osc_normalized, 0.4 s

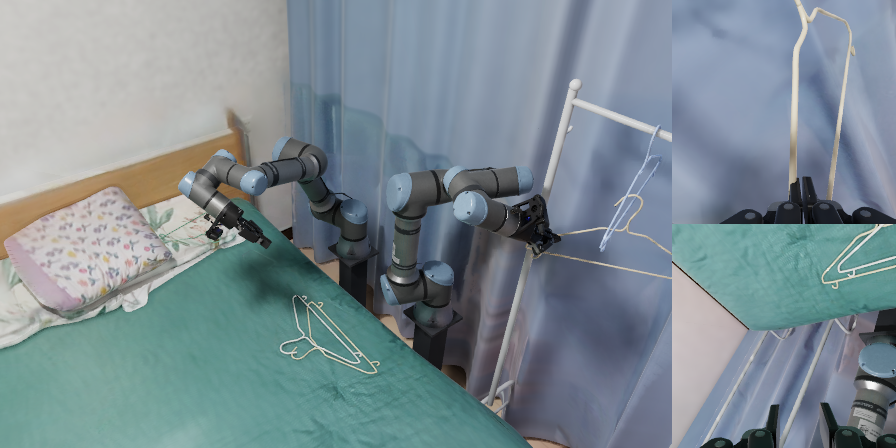R 569 22 478, -46 70 -55, -58 -70 -41, 30. L 74 689 682, -82 32 -48, 53 72 -44, 5. Camera 1254 1326 1598, -48 -65 -58, -81 59 0

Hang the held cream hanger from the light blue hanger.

[0.000, 0.000, 0.000, 0.000, 0.000, 0.000, 0.31, 0.000, -0.003, -0.008, -0.009, -0.001, 0.002, 0.31]
